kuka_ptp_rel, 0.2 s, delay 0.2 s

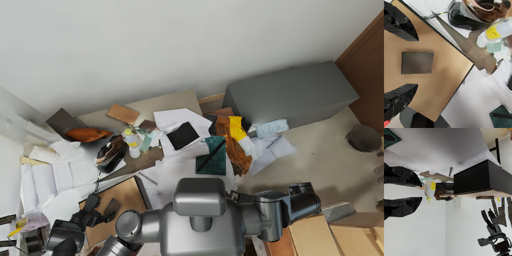R joints -24 -61 107 -113 64 21 -35, 166 -27 206, 42 89 -17, 7 15 99, 22. L joints 99 34 61 -132 30 22 -36, 83 492 260, 29 -17 -94, -51 -86 0, 91. Camera 28 21 1394, 41 -2 -91, -6 -100 -1

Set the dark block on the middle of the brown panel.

END
